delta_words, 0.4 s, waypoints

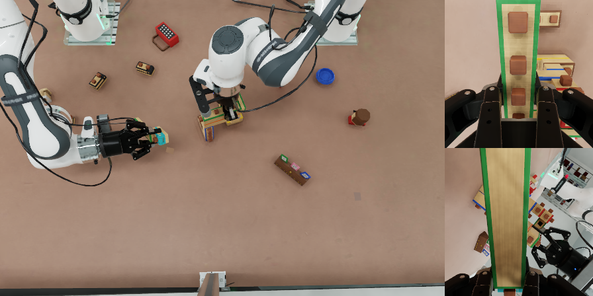R -189 879 335, 94 20 27, -1 -79 61, 32. L 25 878 419, 1 100 -1, -34 1 94, 32. Camera 1050, 1 95 32, 100 -2 0

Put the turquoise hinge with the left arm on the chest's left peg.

R right 37 up 12 away 4 tipaway 21 cw 10 tipright 3 close 32 L left 4 tipaway 0 close 32
